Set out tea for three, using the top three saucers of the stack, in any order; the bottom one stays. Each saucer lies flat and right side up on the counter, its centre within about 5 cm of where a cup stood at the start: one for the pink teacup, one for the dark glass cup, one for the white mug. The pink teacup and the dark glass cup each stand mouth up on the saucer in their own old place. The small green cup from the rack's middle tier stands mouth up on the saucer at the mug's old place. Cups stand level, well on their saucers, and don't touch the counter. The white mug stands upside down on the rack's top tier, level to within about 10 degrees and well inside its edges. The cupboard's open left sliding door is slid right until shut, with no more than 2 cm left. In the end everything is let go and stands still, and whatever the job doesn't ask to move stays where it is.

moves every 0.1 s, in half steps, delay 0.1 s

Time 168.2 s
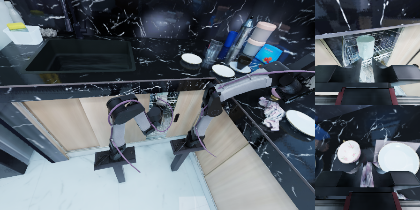C546 R664589362588544518513515402030 L519649406518484597598502482033

R479442532508486481500
R479442530508486481500
R478450526507488485500
R478464518505492489500
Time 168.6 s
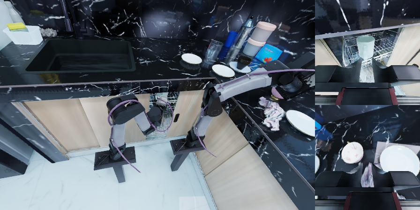C546 R664586364589541522517516403030 L519649406518484597598502482033

R483474510503496492500
R488486503
R496494500
hold
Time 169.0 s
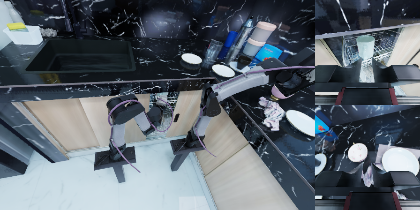C546 R661581366590536525521516404030 L519649406518484597598502482033

R502504500
R502504498
R502504498
R502504498
R502504498
R502504498
R502504498
R502504498
R514508503499502506500
R525512506499502508500
R552520515496502516500
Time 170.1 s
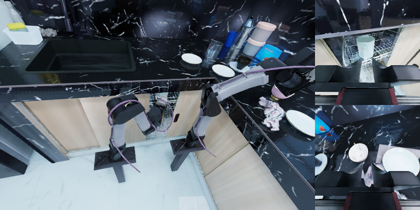C546 R661581367590536526521517404030 L519649406518484597598502482033

R570530522494502523500
R578538521494504519500
R574542513495504513500
R553538507497504506500
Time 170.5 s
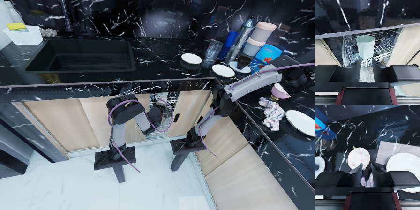C546 R670584371585544527521517404030 L519649406518484597598502482033

R541532504
R530528503
R520538502497504508500
R510520499498504504500
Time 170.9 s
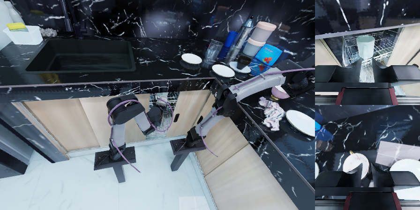C546 R678589373585546526520517404030 L519649406518484597598502482033

R508516499
R506518497498504504500
R504514496
R502512496498502504470
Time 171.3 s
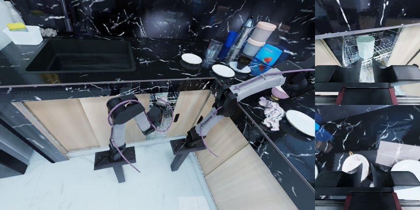C546 R679590373585546525520517403030 L519649406518484597598502482033

R500510496498502504470
R500508498498502502487
R500508498498500502492
R500508498498500502492
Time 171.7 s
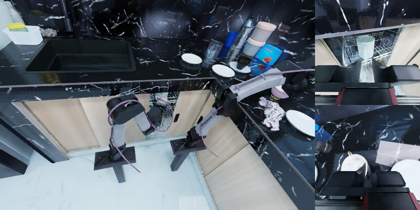C546 R679591373585546525519517403009 L519649406518484597598502482033

R500508498498500502492
R498498498
R496486496500500498492
R491460495501500492492
R489436495503500486492
R492426497502500482492
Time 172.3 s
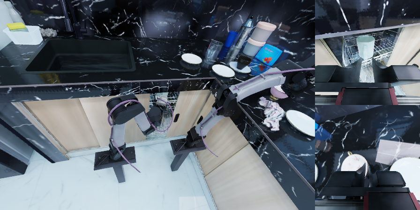C546 R678591373584548524518517403009 L519649406518484597598502482033

R496428496504500480492
R500450496503500486492
R502470498503498490492
R506482499503498492492
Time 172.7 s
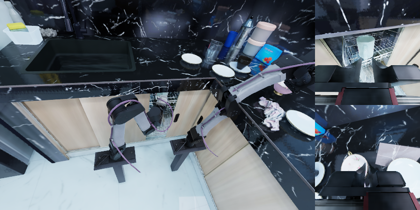C546 R676582372587543524519516403009 L519649406518484597598502482033

R506484499501498494492
R498482498501500494492
R498474498501500492492
R500478500501498492492
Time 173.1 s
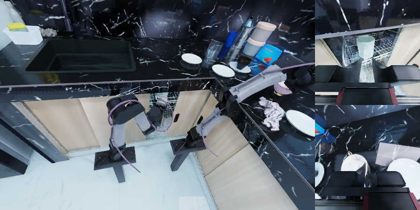C546 R676583372587543524519516403009 L519649406518484597598502482033

R500482500501500494492
R502496500
R502496500
hold
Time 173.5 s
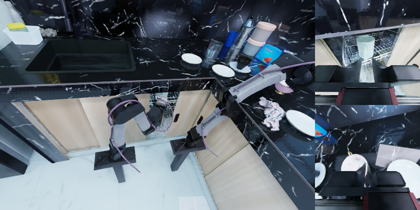C546 R676581372588541525519516403009 L519649406518484597598502482033

hold
hold
R502504500
R491502513500494500492
